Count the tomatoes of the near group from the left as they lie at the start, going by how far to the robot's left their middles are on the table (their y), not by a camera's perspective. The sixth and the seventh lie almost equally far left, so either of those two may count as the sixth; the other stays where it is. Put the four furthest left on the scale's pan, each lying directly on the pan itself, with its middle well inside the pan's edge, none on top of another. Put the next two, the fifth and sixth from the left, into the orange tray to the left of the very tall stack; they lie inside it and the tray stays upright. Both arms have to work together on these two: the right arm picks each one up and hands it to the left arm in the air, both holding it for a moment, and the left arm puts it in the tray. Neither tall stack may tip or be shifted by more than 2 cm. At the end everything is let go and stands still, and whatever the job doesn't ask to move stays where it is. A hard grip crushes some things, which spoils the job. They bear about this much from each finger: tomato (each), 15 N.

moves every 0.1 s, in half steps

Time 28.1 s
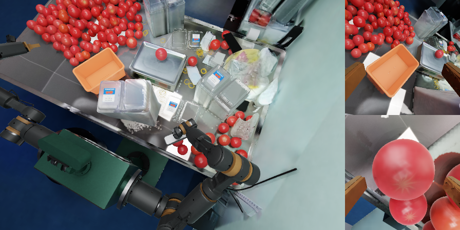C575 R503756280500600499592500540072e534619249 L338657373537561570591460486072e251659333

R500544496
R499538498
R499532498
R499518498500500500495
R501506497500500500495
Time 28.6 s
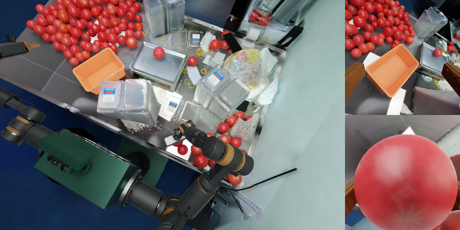C575 R503764279500600499592500540070e532623255 L338657373537561570591460486072e251659333

R502500499500500500495
R500500500500500500495
R500500500500500500495
R500500500500500500495
R500500500500500500508
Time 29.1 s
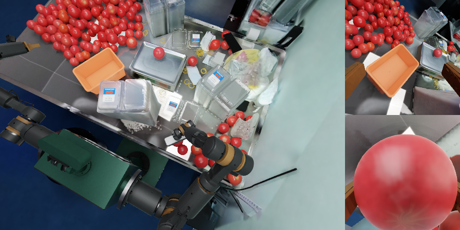C575 R503764279500600499592500540067e532623255 L338657373537561570591460486072e251659333

hold
hold
hold
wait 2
R500480500
R500460500
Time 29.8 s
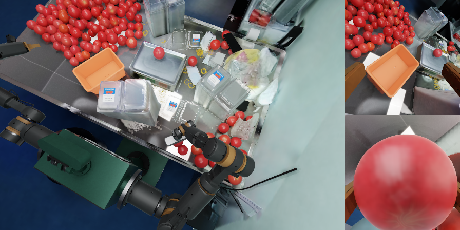C575 R503761279501600499592500540067e533622253 L338657373537561570591460486072e251659333

R500434504
R500418504
R502412517511502504500
R505412524515506504500
R507430523513506504500
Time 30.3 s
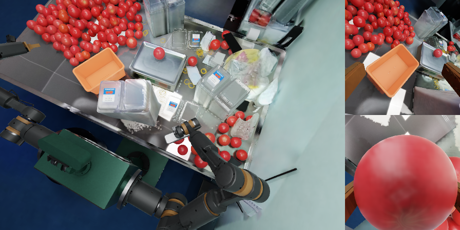C575 R504741282499600505593499538067e538613237 L338657373537561570591460486072e251659333

R504450522513504503500
R502476513507502501500
R500492504
hold
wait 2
R497498526504502503500
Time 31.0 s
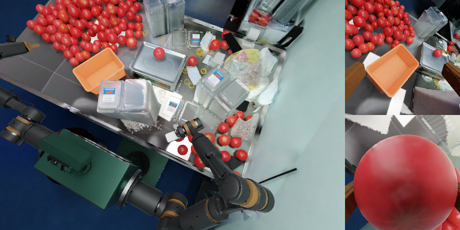C575 R504736285498599510593498536067e539611232 L338657373537561570591460486072e251659333

R496496551508502503500
R495494585513504503500
R492492609517506503500
R489492622520506504500
R489492626521506505500
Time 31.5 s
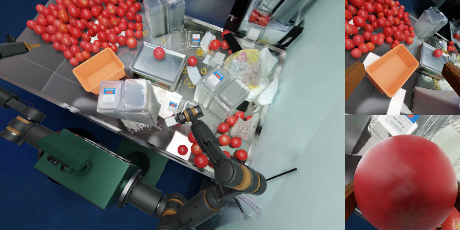C575 R503734311496597524595496532067e538615242 L338657373537561570591460486072e251659333

R492492627519508506500
R492492627519508506500
R490492628520506504500
R489492626520506504500
R487492627521506505500
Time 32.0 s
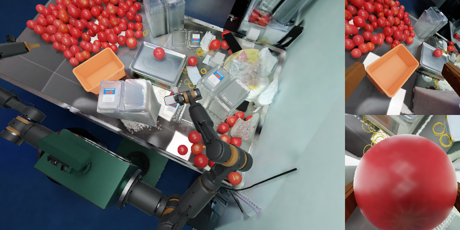C575 R500731346494590542597496524067e534624256 L338657373537561570591460486072e251659333

R490492628521508505500
R489494626523508506500
R487496627525508505500
R487498627526510507500
R487498627526512507500
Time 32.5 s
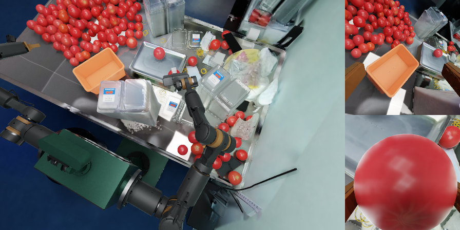C575 R498730377493579560599496516067e528636269 L338657373537561570591460486072e251659333

R489500626528512506500
R486504623529512508500
R490516606521508505500
R491528589513504503500
R492538569505504502500
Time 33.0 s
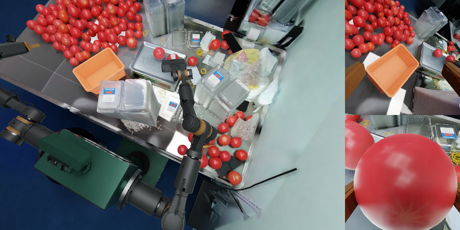C575 R496733409496564576600499507067e518659282 L338657373537561570591460486072e251659333

R492546551
R495538530
R497532513
R500518504
R500504500
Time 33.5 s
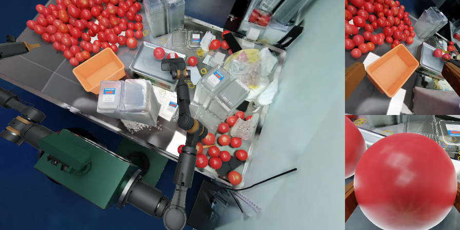C575 R495740415496564577600499506067e514671286 L338657373537561570591460486072e251659333

hold
hold
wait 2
R500500500500500500514
R500500500500500500505
hold
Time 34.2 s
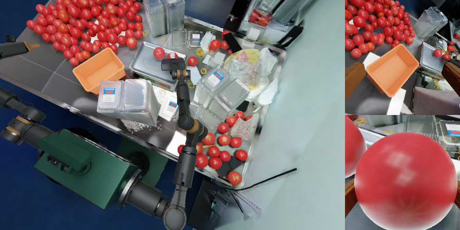C575 R495740415496564577600499506071e514671286 L338657373537561570591460486072e251659333

hold
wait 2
R500510500
R501520497
R501524497
R499524498
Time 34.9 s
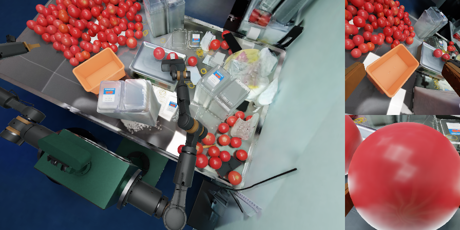C575 R495743415496563578600500506072e514672286 L338657373537561570591460486072e251659333

R498518496
R501512497
R499506498
hold
R501492488
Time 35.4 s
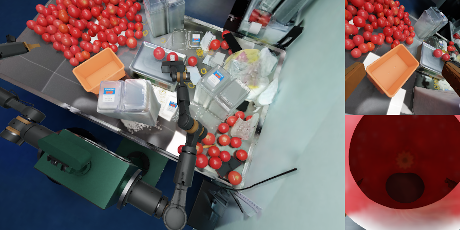C575 R495746414496564577600499506072e514674286 L338657373537561570591460486072e251659333

R502484477
R505476470
R505476466
R505476466
R504476467
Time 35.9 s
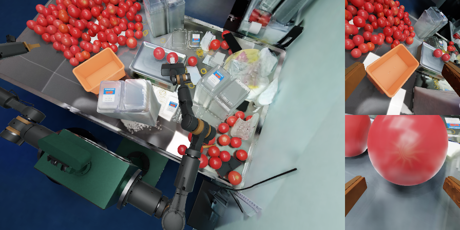C575 R495740405495564577600500506072e518660283 L338657373537561570591460486072e251659333

R502484481
R503494496
hold
hold
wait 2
R502490477498498501500
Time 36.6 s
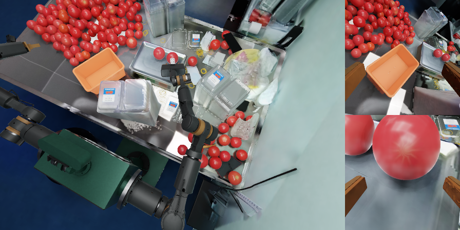C575 R495739403495564576600500506072e519655281 L338657373537561570591460486072e251659333

R502478454497496499500
R506478423488490495500
R506486396479484490500
R508486382475482490500
R507486376475482490500
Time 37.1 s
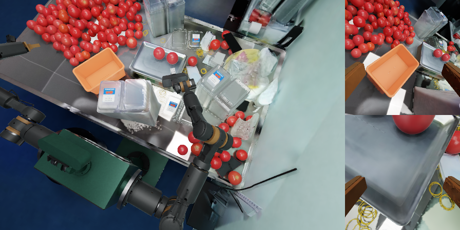C575 R496736381492575566598496517072e527641272 L338657373537561570591460486072e251659333

R508486377476482492500
R508486377475480490500
R507486376475480490500
R505488377475482490500
R508488377476484492500
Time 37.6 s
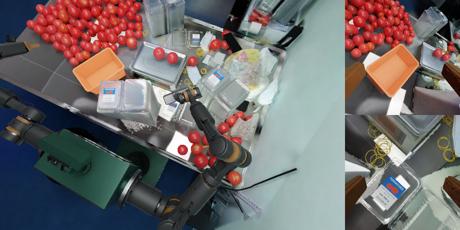C575 R498733344489590542592493538072e538627256 L338657373537561570591460486072e251659333

R511488378476484492500
R514490377478486491500
R516492376480488492500
R521492376480490492500
R522492377481492494500
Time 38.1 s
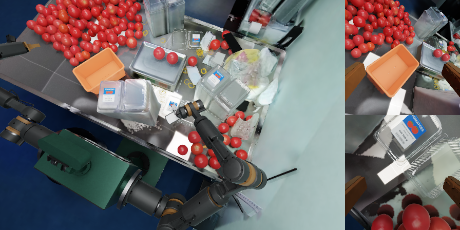C575 R502731310493597521587496550072e544618240 L338657373537561570591460486072e251659333

R522494379481494494500
R524496378483494493500
R526496377484496495500
R526496377484496495500
R524512387486496494500
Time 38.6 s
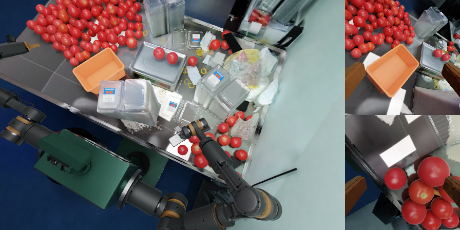C575 R509731277498600505584499554072e548613225 L338657373537561570591460486072e251659333

R522528395486496494500
R513560436492498497500
R505588475
R503580487
R500562491
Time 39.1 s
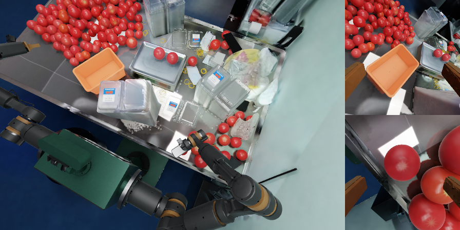C575 R512748266500600500583500555072e547615230 L338657373537561570591460486072e251659333

R499532498
R500508496
hold
hold
R500520500
R501540497
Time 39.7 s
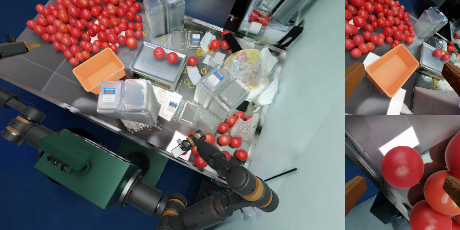C575 R511753266500600500583500555072e546617235 L338657373537561570591460486072e251659333

R501546493
R499546494
R500538496
R501530497
R502526499
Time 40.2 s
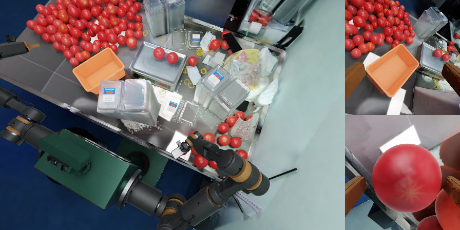C575 R511763264500600500583500556072e541621246 L338657373537561570591460486072e251659333

R502526499
R500516500497500499495
R499504498497500499495
R500500500500500500495
R500500500500500500495
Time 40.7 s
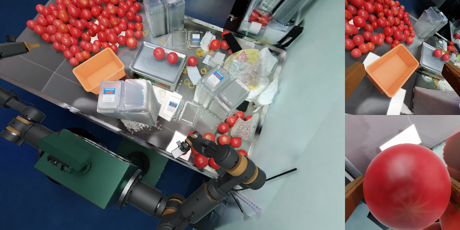C575 R511766264500600499583501555066e540623249 L338657373537561570591460486072e251659333

R500500500500500500495
R500500500500500500495
R500500500500500500495
R500500500500500500495
R500500500500500500495
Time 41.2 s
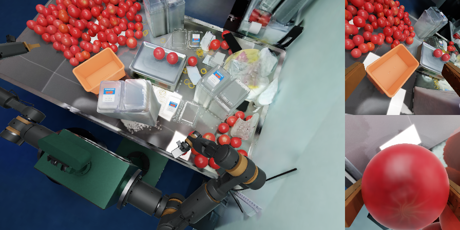C575 R511766264500600499583501555059e540623249 L338657373537561570591460486072e251659333

R500500500500500500495
R500500500500500500495
R500500500500500500495
hold
hold
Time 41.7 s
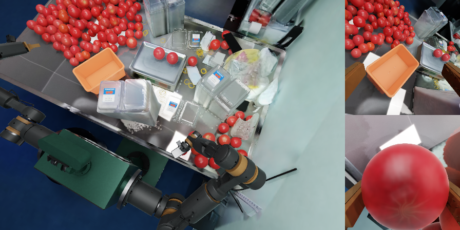C575 R511766264500600499583501555056e540623249 L338657373537561570591460486072e251659333

R500500500500500500508
hold
hold
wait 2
R500478500
R500456500
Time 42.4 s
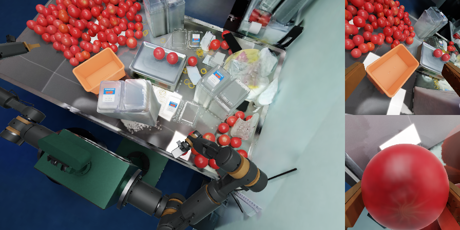C575 R512763264501600499583500555056e542621245 L338657373537561570591460486072e251659333

R499430503
R500414504
R500408518509502504500
R502408526513504507500
R504426525512504505500
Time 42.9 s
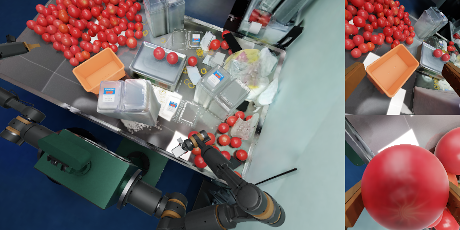C575 R512741267498600503584500554056e550614224 L338657373537561570591460486072e251659333

R504446525512502505500
R502474513506500504500
R500494504
hold
hold
R495496527505502502500
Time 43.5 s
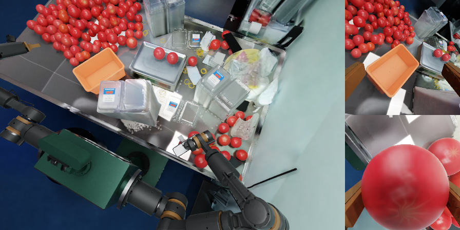C575 R512736271495600508584500554056e553614218 L338657373537561570591460486072e251659333

R491494554509502504500
R487492587513504507500
R482490612518506509500
R479488624521504510500
R478488627521504510500
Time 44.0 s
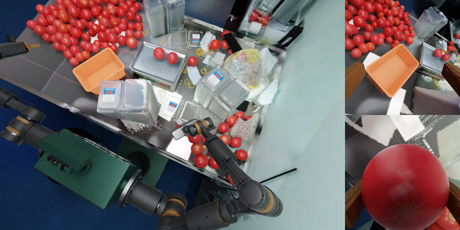C575 R508733294490597521586498550056e552617227 L338657373537561570591460486072e251659333

R479488629520506513500
R479488629520506513500
R480488631521506512500
R479490629521504510500
R477490628521506510500
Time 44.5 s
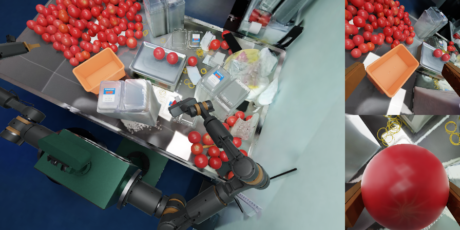C575 R503730333481588542589498545056e552627244 L338657373537561570591460486072e251659333

R477488628520506513500
R472492628519504511500
R468494628518504509500
R459498623515504508500
R452502622513504509500
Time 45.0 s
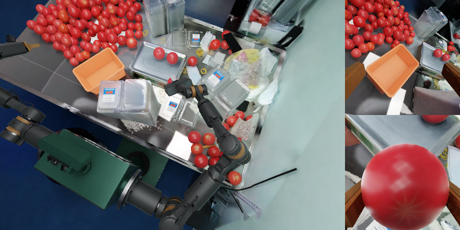C575 R494727367475578557591499540056e545640262 L338657373537561570591460486072e251659333

R440508617510502506500
R433514612509500504500
R429518600506500504500
R431520590504500503500
R436526579
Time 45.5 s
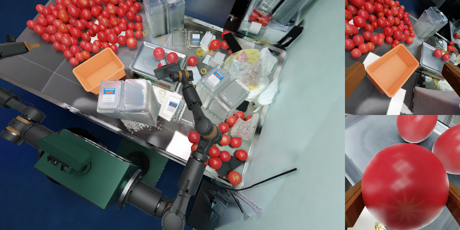C575 R478731394474574562592499540056e528657279 L338657373537561570591460486072e251659333

R440534568504500503500
R447542551
R457544539
R474538524
R487532509
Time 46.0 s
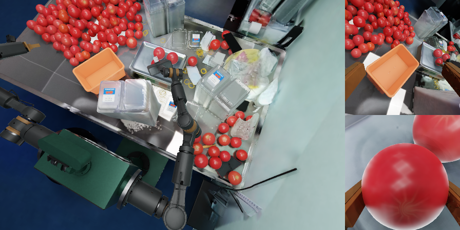C575 R467742405472573563592500540056e512672287 L338657373537561570591460486072e251659333

R495518503
R500504500e489498501
Re491494500
hold
hold
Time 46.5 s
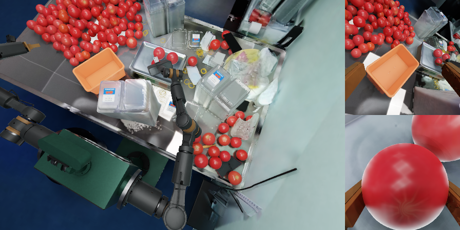C575 R467742405473572563592500540056e511672287 L338657373537561570591460486072e251659333

hold
hold
hold
R500502500500500500516
R500502500500500500516
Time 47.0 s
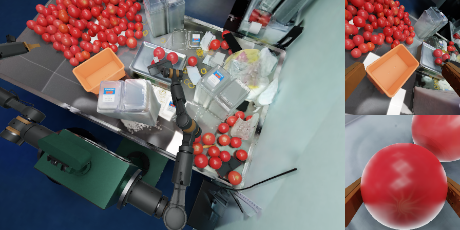C575 R467742405473572563592500540067e511672287 L338657373537561570591460486072e251659333

R500500500500500500509
hold
hold
hold
R505486488
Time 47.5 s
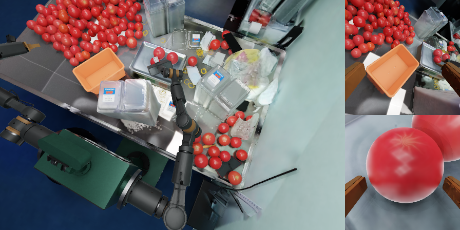C575 R467742405472572563592500540072e512671287 L338657373537561570591460486072e251659333

R512470474
R516462470
R516464470
R512478483
R504492496
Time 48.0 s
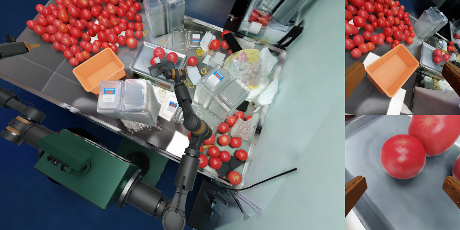C575 R470735399473572563592500540072e520661283 L338657373537561570591460486072e251659333

hold
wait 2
R511484481496498497500
R522468462494494496500
R546458439488484490500
R564456417480476483500
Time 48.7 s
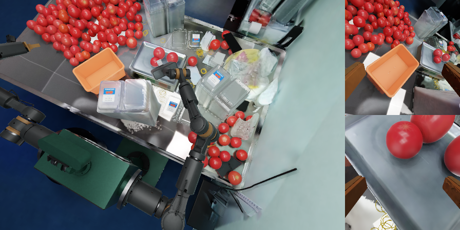C575 R475730391472577557589499546072e525655280 L338657373537561570591460486072e251659333

R574454407477476480500
R574456403475476481500
R572468397479480484500
R568480395481484485500
R565492387481490485500e538444441
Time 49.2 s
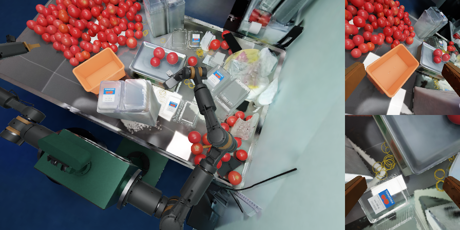C575 R495722360477592531576497565072e539639266 L338657373537561570591460486072e251659333

R562498386483494488500e536446437
R563506384485496487500
R560512383487498488500
R555512381486498489500
R555512381486498489500
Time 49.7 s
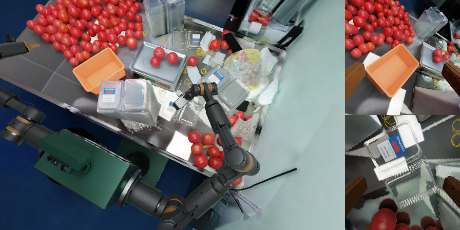C575 R510725329487598517573498568072e548627248 L338657373537561570591460486072e251659333

R556514383486500489500
R557514382486500489500
R556512383488498490500
R556512383488498490500
R552526389487500491500
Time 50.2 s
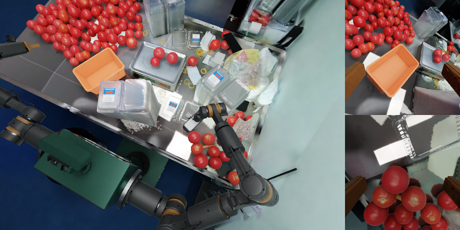C575 R525729297497600504572499569072e555621231 L338657373537561570591460486072e251659333

R548540398488500490500
R529570437493500495500
R511592472
R504584487
R501566493
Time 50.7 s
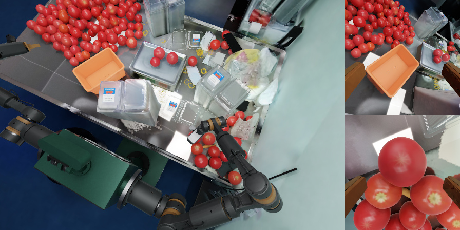C575 R531746285500600500573500569072e559625231 L338657373537561570591460486072e251659333

R499534498
R499510498
hold
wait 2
R500524500
R501548497
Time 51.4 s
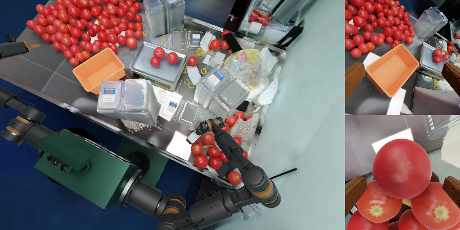C575 R531754285500600500572500569072e559628235 L338657373537561570591460486072e251659333

R502550495
R501542497
R499536498
R499532498
R501518497497500499495
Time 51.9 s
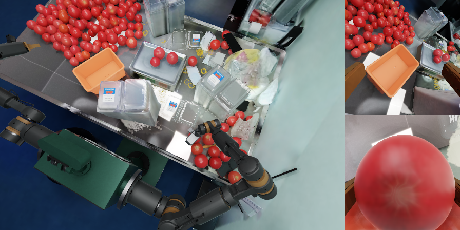C575 R530763285500600500572500569073e559632241 L338657373537561570591460486072e251659333

R502506499499500498495
R500502500500500500495
R499502498500500500495
R502502499500500500495
R502500499500500500508
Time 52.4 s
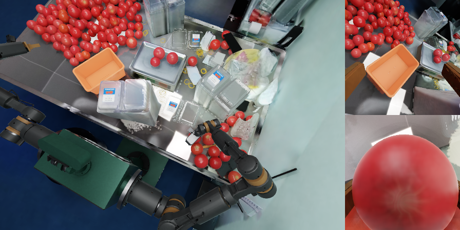C575 R530763285500600500572500569071e559632241 L338657373537561570591460486072e251659333

hold
hold
hold
R500482500
R500460500
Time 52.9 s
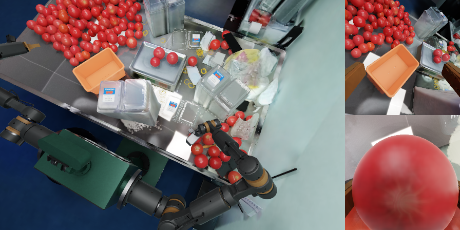C575 R531761284501600499572500569071e559631239 L338657373537561570591460486072e251659333

R501436502
R500418504
R502414517509504504500
R502414526514508506500
R504432525513508507500
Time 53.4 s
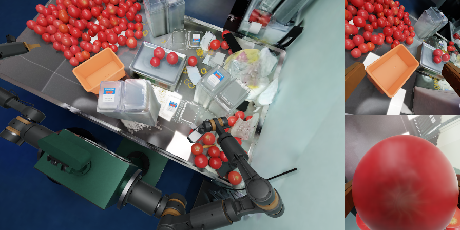C575 R531741288497600505575499566071e560624227 L338657373537561570591460486072e251659333

R503450523512506505500
R504476512506504504500
R502492504
hold
hold
